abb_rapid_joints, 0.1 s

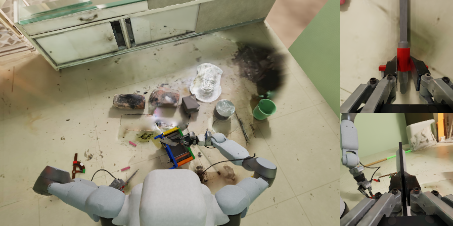R joints -25 42 -50 74 67 29 -61, 377 -24 321, 0 100 -2, 98 0 -18, 5. L joints 16 -23 109 -98 -64 -2 -22, 103 345 16, 16 -14 -98, -65 -76 1, 19. Camera 46 15 1509, 41 -2 -91, 0 -100 2
T_ROB_R: MoveAbsJ [-25.2,42.5,-49.7,73.6,67.2,28.6,-61.4], vmax, fine, tool0;
T_ROB_R: g_MoveTo 5.1;
T_ROB_L: MoveAbsJ [15.6,-23.4,108.8,-97.7,-64.4,-2.3,-21.6], vmax, fine, tool0;
T_ROB_L: g_MoveTo 19.0;

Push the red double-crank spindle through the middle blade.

T_ROB_R: g_MoveTo 0.0;
T_ROB_L: MoveAbsJ [13.2,-20.0,109.4,-101.3,-62.7,-0.3,-21.5], vmax, fine, tool0;
T_ROB_L: g_MoveTo 5.0;
